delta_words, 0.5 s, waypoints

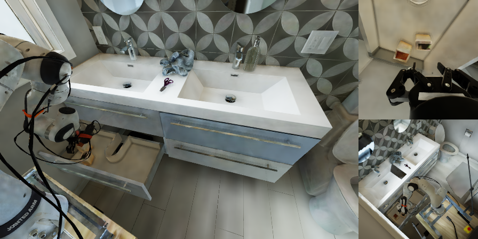R -728 773 533, -41 91 -4, 10 1 -99, 74. Camera 451, -4 71 70, 100 5 0

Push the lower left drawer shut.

R left 46 up 51 near 64 tipaway 3 ccw 4 tipright 8 close 26
